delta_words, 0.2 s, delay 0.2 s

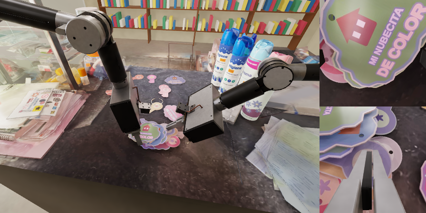R 33 363 318, -69 70 17, 23 -1 97, 0. L -65 364 303, 17 98 -5, 16 -8 -98, 82. Base. Head 9 41. Camera 394, 0 66 75, 100 0 0

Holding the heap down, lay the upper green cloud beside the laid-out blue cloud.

R right 0 tipaway 0 L right 1 down 1 away 1 tipaway 0 close 23 E500500
